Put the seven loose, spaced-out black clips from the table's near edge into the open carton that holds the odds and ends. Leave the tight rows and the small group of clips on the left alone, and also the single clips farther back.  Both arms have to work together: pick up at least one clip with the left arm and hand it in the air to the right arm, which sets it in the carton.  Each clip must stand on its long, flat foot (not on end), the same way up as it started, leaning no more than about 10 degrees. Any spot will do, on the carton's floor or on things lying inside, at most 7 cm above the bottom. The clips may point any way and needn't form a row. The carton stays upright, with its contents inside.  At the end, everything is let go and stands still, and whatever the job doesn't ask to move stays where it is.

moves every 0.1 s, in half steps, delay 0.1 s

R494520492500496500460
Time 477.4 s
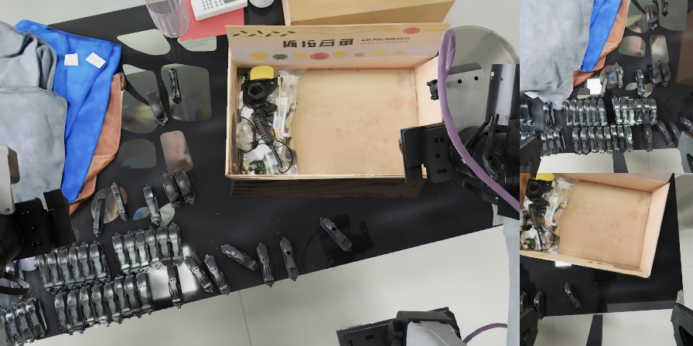C574 R560663307491587548598500519090 L424664282490588547598499521090

R490538484500490500460
R484566472500484500462
R475574467506476502482
R465590464510468503491
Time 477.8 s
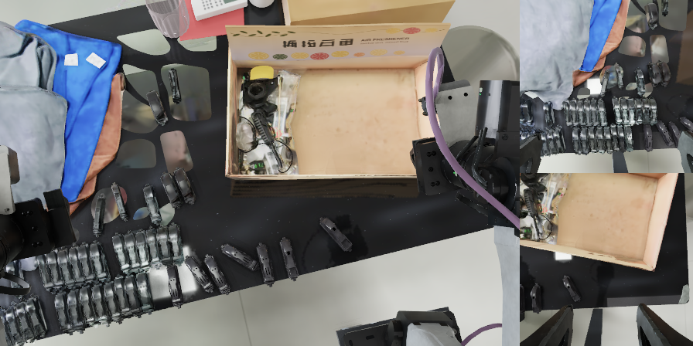C574 R559672303491589544598500521038 L424664282490588547598499521090

R457600463511462504500
R454608466511460504500
R452610468513458504500
R453610468513458506500
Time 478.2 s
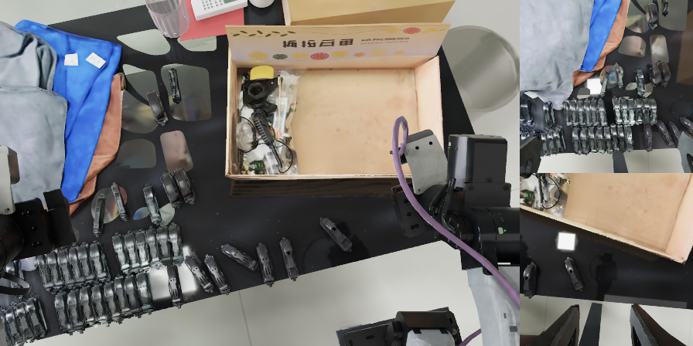C574 R555691293484590540594501535034 L424664282490588547598499521090

R452608468513458506500
R452608472515458507500
R451612476515460507500
R454610487513466506500
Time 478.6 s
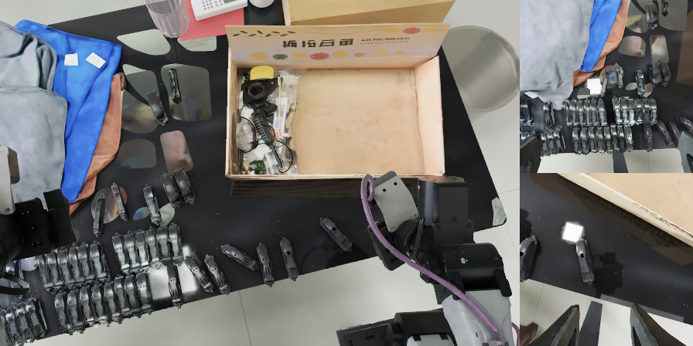C574 R550713285476590536586502552034 L424664282490588547598499521090

R456606499513470506500
R462586515517478507500
R466574527517484507500
R470550535517490507500
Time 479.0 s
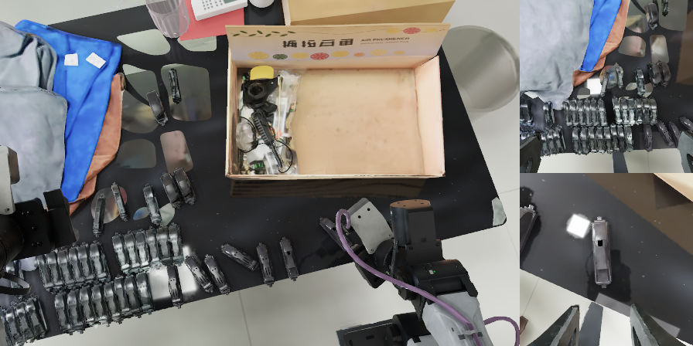C574 R546733280472590532578502562034 L424664282490588547598499521090

R473532538518492508500
R478510535517496507500
R483496528517498507500
R485490520510498507500
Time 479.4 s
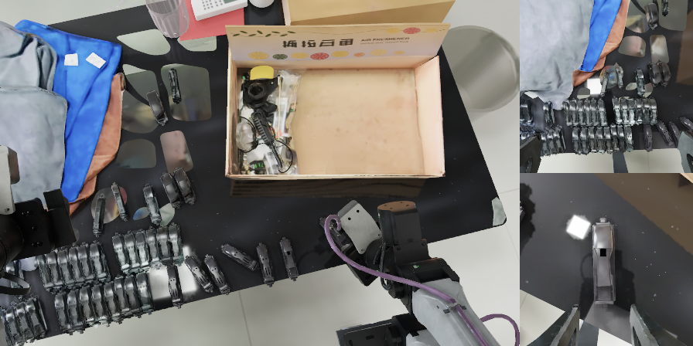C574 R543740282470589534576501565034 L424664282490588547598499521090

R489494509504498506500
R491498501
R492500498
R492500498
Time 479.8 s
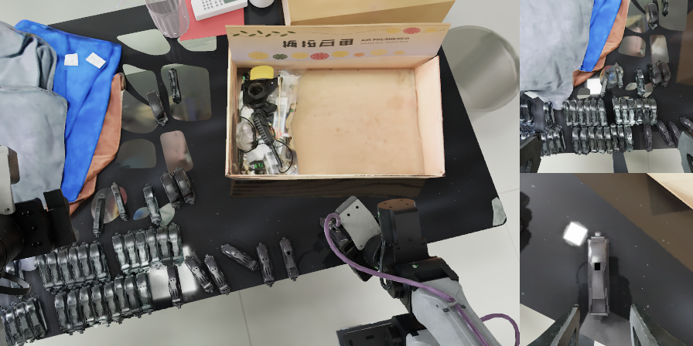C574 R543739285469588537576499565034 L424664282490588547598499521090

R493500496
R495502496
R497502497
hold
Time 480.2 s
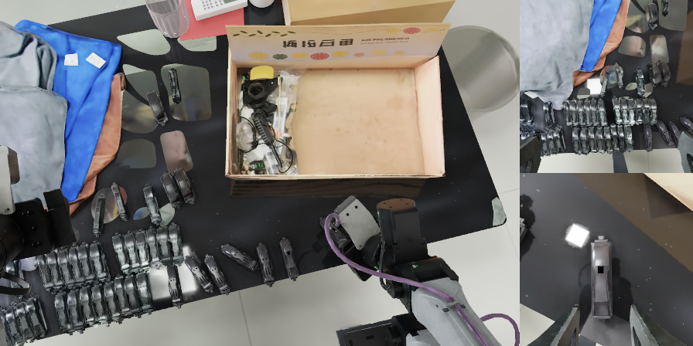C574 R542739285467587537576501565034 L424664282490588547598499521090

hold
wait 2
R497514501
R495526503
R492538506503500499500
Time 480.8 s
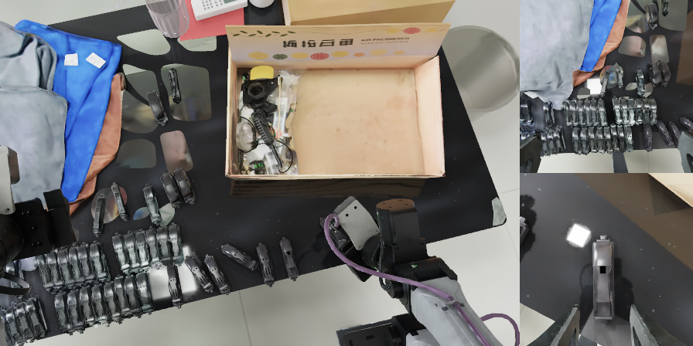C574 R541740284467587536575502566034 L424664282490588547598499521090

R491538516506500500500
R493528527511502499500
R495520536515504500500
R496510539517504499500
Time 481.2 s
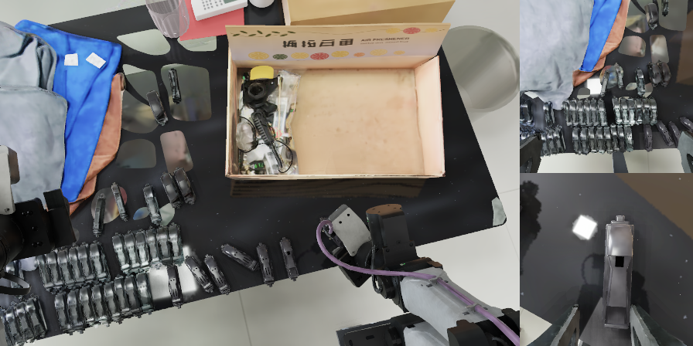C574 R540749282467589531574505567034 L424664282490588547598499521090

R498508533515504499500
R499500529513502498495
R503496524509502497495
R505494518508502496494
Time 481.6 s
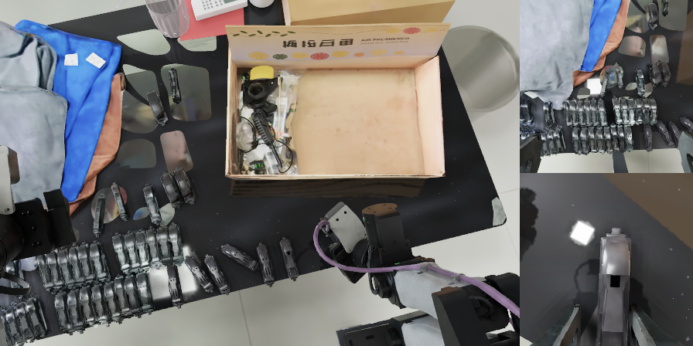C574 R539750284466587534575503567031 L424664282490588547598499521090

R506496513506502496494
R506496513506502496494
R506496513504502495494
R505496510503502497494
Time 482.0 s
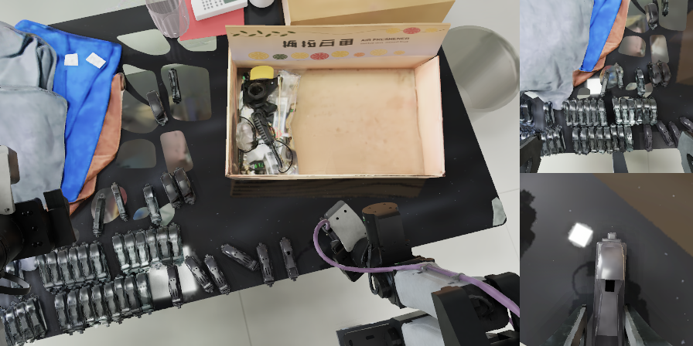C574 R539750285466587535575502566023 L424664282490588547598499521090

R504496508503502499494
R502482507503502499494
R501468504503500499494
R501440503500500500495
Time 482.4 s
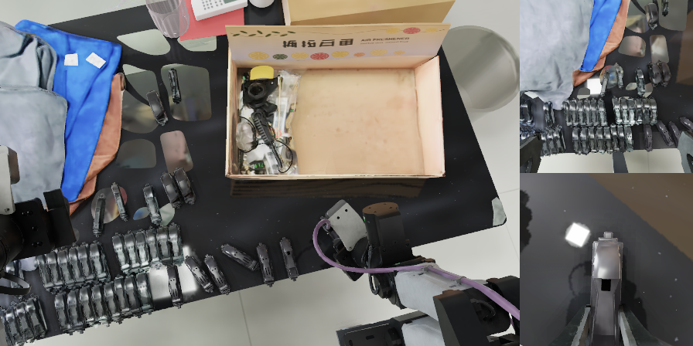C574 R540749286467587537575500566018 L424664282490588547598499521090

R502426494496500501495
R509404490490504499507
R518394485482506496500
R533406515478520497500
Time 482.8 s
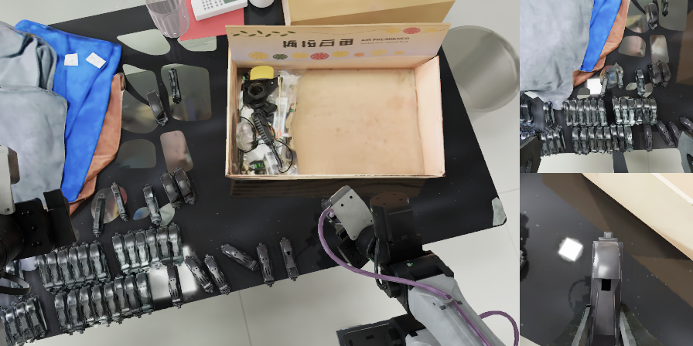C574 R539735291466582545575495565018 L424664282490588547598499521090

R548424547476532496500
R558466582475544498500
R558494607479550500500
R560506626487554502500
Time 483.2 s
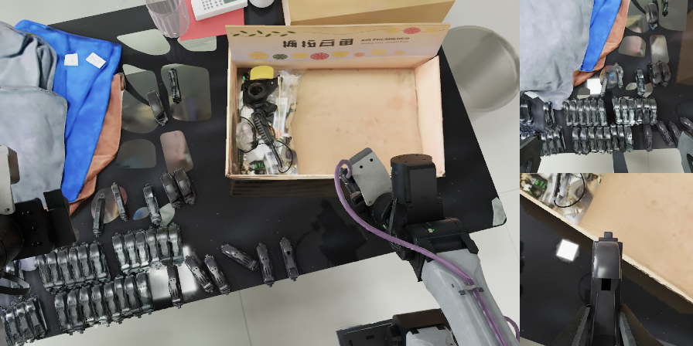C574 R545719303474586544585498553018 L424664282490588547598499521090

R560496647499558502500
R561490662508560502500
R562494667508560501500
R558522655508556501500
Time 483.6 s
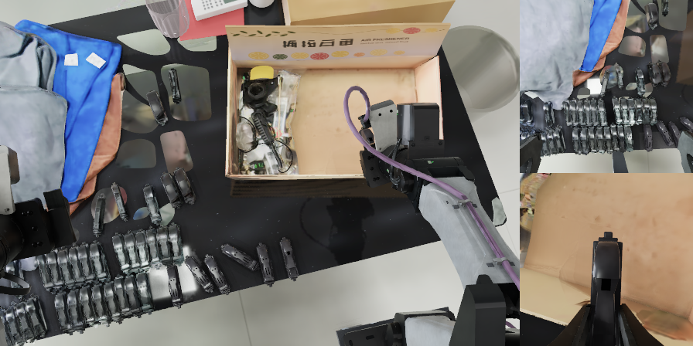C574 R552721321485589544595500531018 L424664282490588547598499521090

R554548641506550500500
R540572605504538501500
R531580579504528501500
R523564553506518502500
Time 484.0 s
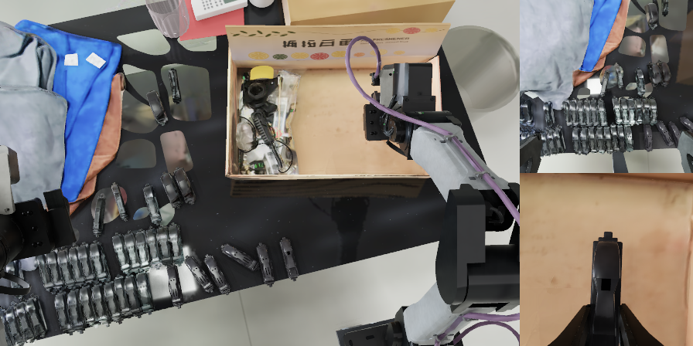C574 R558729343496588546600500509018 L424664282490588547598499521090

R518548543508512501500
R514522536510508501500
R514506530510506501500
R512498523508506501500
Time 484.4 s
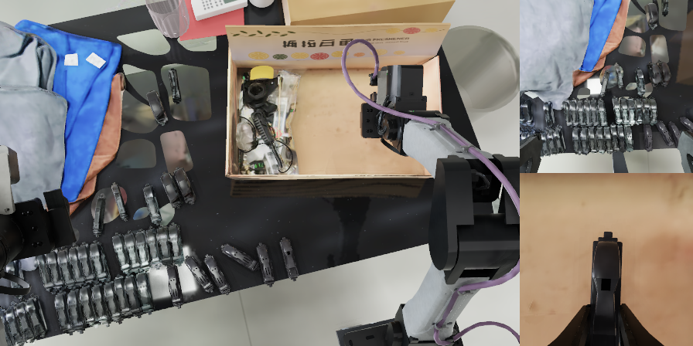C574 R559739347498588547600500503018 L424664282490588547598499521090

R512498516506506500500
R511502512
R512502510
R510504507
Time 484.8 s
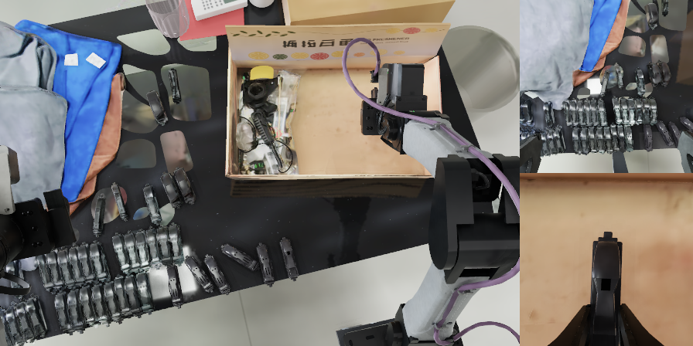C574 R560738349499587549600500502018 L424664282490588547598499521090

R507504504
R503504503
hold
hold
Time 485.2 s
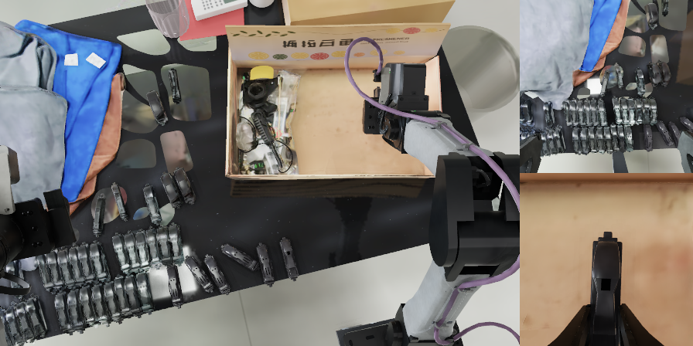C574 R561739350500587549600500501018 L424664282490588547598499521090

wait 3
R499514504498498499500
R498526508
R499540510497498501500
R498544508
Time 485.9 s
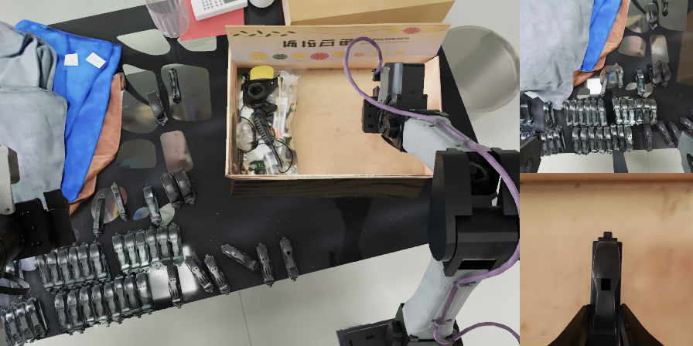C574 R561741351500587549600500501018 L424664282490588547598499521090

R497538510
R498530512
R498520514
R498514512
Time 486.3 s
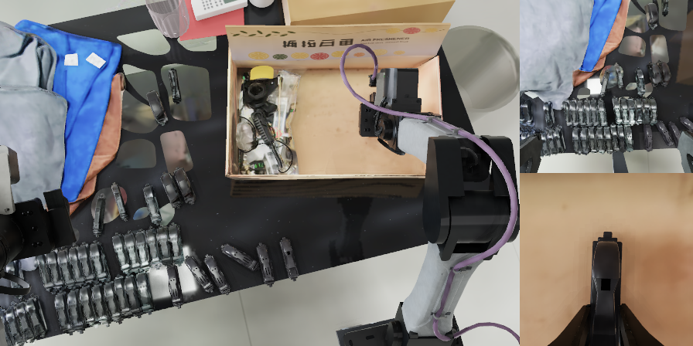C574 R561748351500588547600500501018 L424664282490588547598499521090

R498506508502498501514
R498500506502498501510
R497500501500498500505
hold
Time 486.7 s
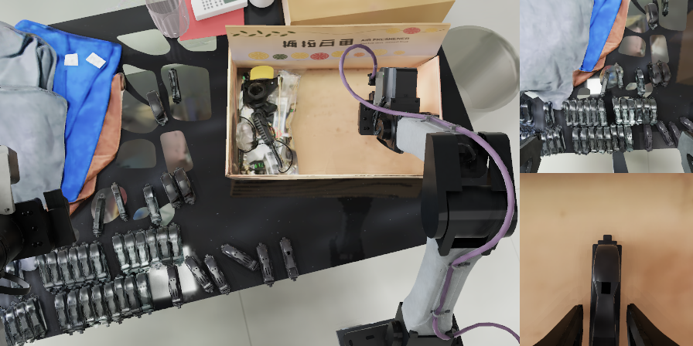C574 R561749353500587549600500501029 L424664282490588547598499521090

R497504495
R497504495
R497482489
R497458484
R495420469
R493384456
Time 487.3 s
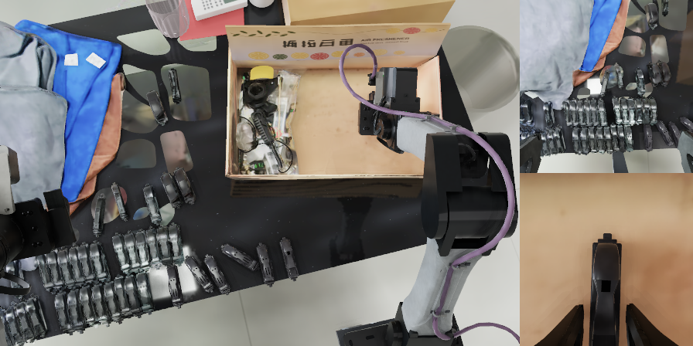C574 R561749353500588548600500501028 L424664282490588547598499521090

R476368425502494501505
R461382391497492501505
R441432355491490501500
R423470339487488500500
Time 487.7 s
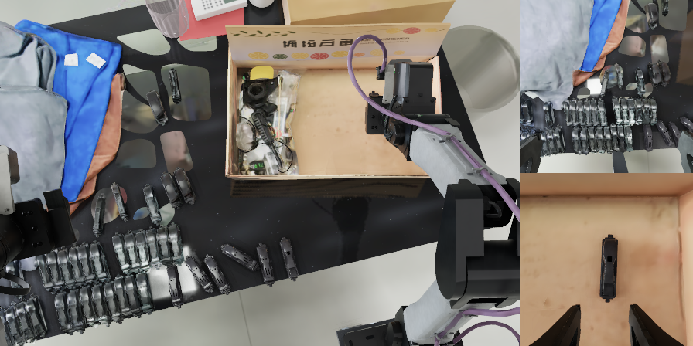C574 R560729347499585553600500501032 L424664282490588547598499521090

R421498332487488500500
R426506338490490499500
R430502343494492498500
R432500350496494499500
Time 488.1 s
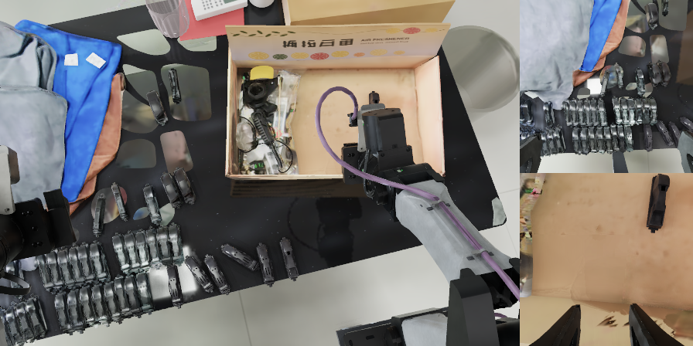C574 R544725320493587549599501513032 L424664282490588547598499521090

R434500351498496499500
R443504350497498497500
R448508349495502496500
R456512349496504494500
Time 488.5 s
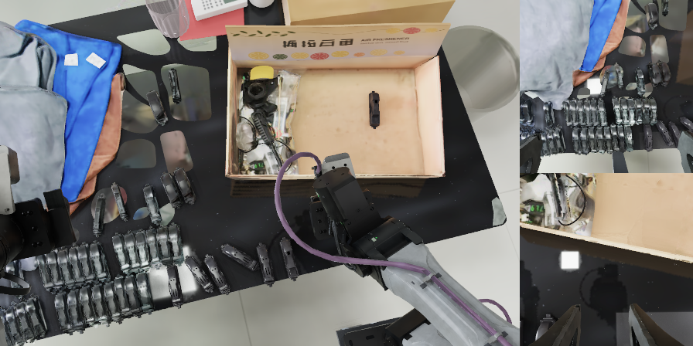C574 R531723300487586549597502523032 L424664282490588547598499521090

R463530360496508494500
R472546371496512492500
R491568417499518491500
R501584456502520492500
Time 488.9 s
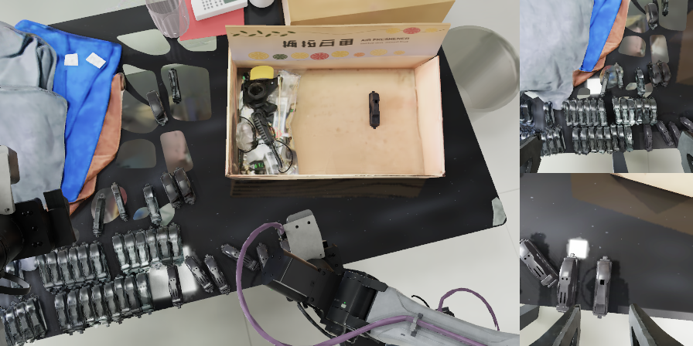C574 R516726273482588545594502534032 L424664282490588547598499521090

R512574495505520497500
R505556510507514504500
R496524513510508509500
R496508511508506507500
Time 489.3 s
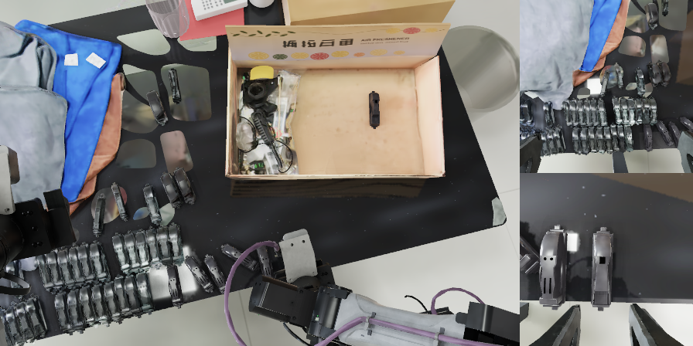C574 R516738269489589544596498527032 L424664282490588547598499521090

R504500508507504504500
R513500506506502500500
R518502504505502497500
R520502502506502496500
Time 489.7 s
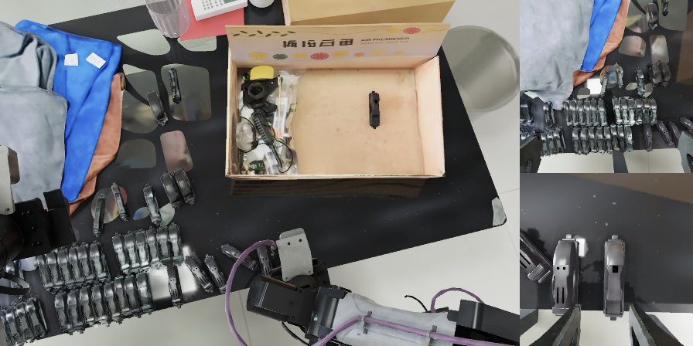C574 R514739270486588546596502526032 L424664282490588547598499521090

R516500501504502495500
R510498503
R508498502
R506500500
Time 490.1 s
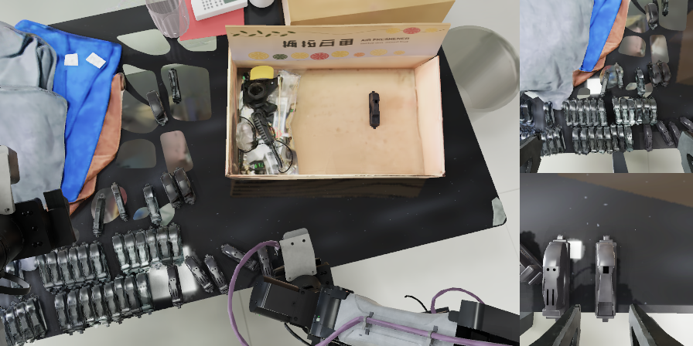C574 R516739271487587548597500525032 L424664282490588547598499521090

R505502497
R503502497
R503502499
hold
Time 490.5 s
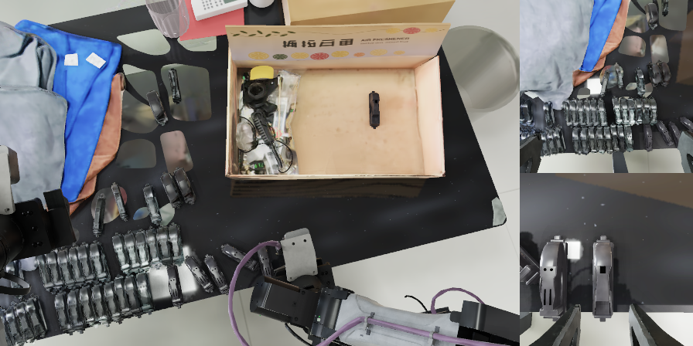C574 R516739271488587548597500525032 L424664282490588547598499521090

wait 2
R496514501
R494528504502502501500
R491542508
R488546513
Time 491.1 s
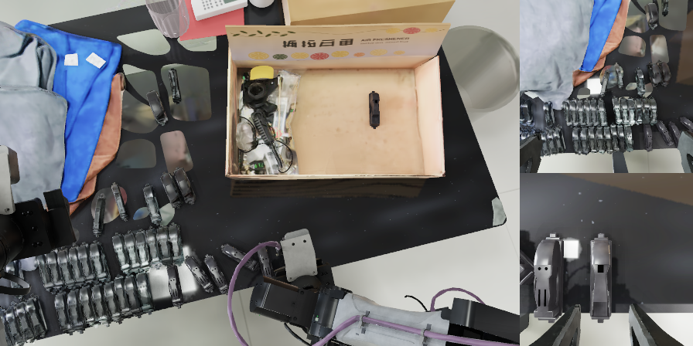C574 R517740271489587548597499525032 L424664282490588547598499521090

R482538515502502507500
R477530518503500509500
R478522516503500509500
R479518512503498509500
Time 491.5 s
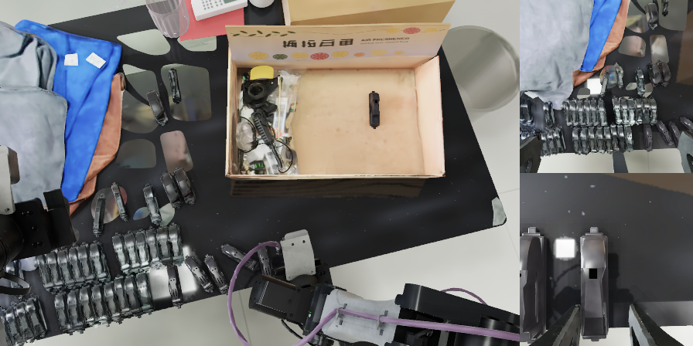C574 R517748272492588548597497523032 L424664282490588547598499521090

R483510507502498507495
R487504506501496504495
R490502505501496504494
R492502504499498502494
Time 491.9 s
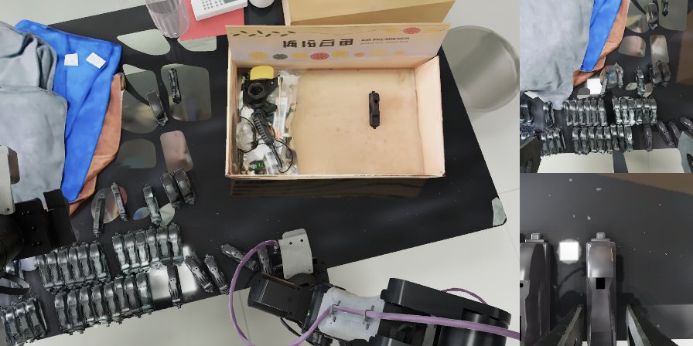C574 R516750273489587549597499523028 L424664282490588547598499521090

R494504500499498502494
R494502500500498500494
R494502500500498500494
R496500501500498500494
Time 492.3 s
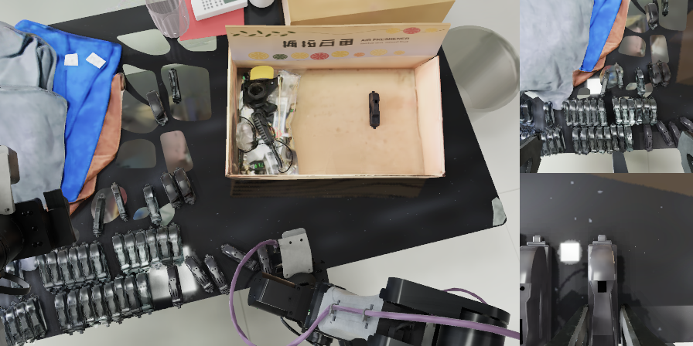C574 R516750273489587549597500523019 L424664282490588547598499521090

R494484500499498502494
R496470499499498502495
R497440497499500502495
R495414496499500502507
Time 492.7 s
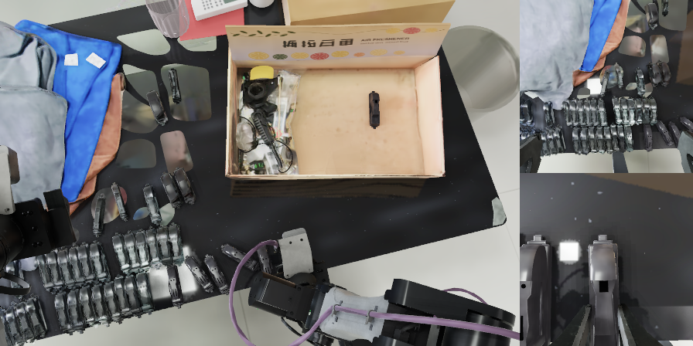C574 R516748273488586549597499524017 L424664282490588547598499521090

R505388510
R525376521496502494500
R558396556494506487500
R581424583492506485500
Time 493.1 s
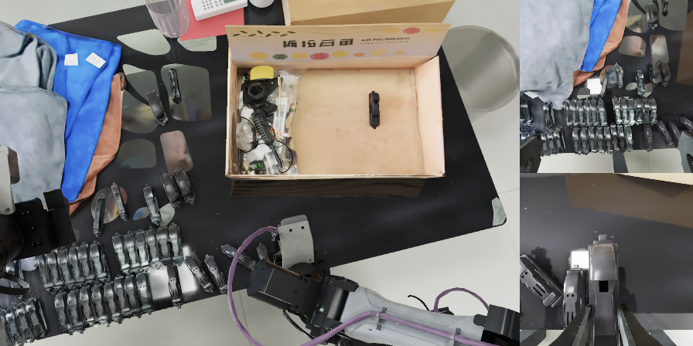C574 R513729278483584552597506522017 L424664282490588547598499521090

R590466605491506482500
R580488610490498486500
R560494620494494494500
R547490635497492501500
